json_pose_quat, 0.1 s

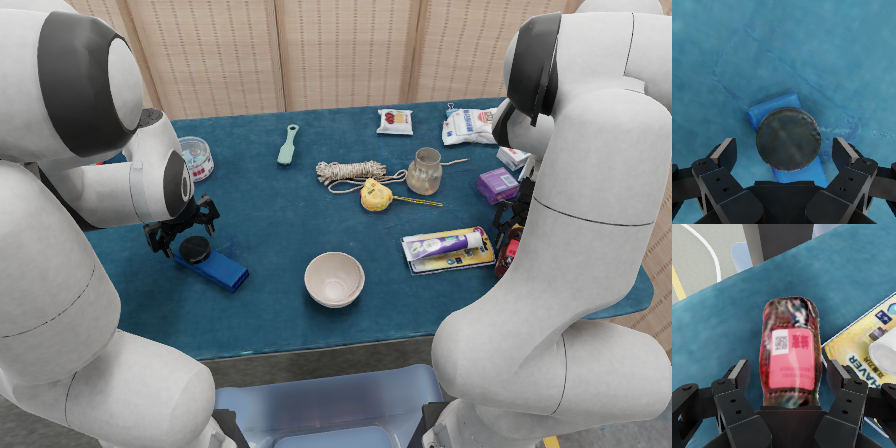R 372 -415 31, -53 26 -81, 46 89 -1, 68. L 392 279 64, -1 0 -100, 60 -80 0, 85. Camera -200 0 871, 62 -3 -79, -4 -100 0
{"right": {"position": [0.372, -0.415, 0.031], "rotation": [0.302, -0.229, -0.923, -0.068], "gripper": 0.068}, "left": {"position": [0.392, 0.279, 0.064], "rotation": [0.001, -0.949, -0.317, 0.003], "gripper": 0.085}}

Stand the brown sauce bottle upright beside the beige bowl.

{"right": {"position": [0.370, -0.411, 0.030], "rotation": [0.292, -0.225, -0.927, -0.070], "gripper": 0.067}, "left": {"position": [0.382, 0.289, 0.113], "rotation": [0.001, -0.970, -0.242, 0.000]}}
